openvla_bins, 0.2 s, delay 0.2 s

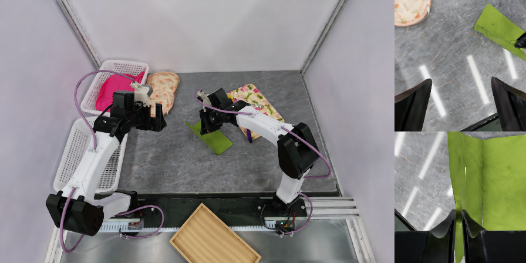R 25 -2 954, -56 18 81, 75 -31 58, 8. L -169 -40 861, 39 -23 89, 92 16 -36, 85. Camera 940, -3 -49 -87

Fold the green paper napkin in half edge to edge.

131 125 129 126 126 129 0 128 128 128 128 128 128 255
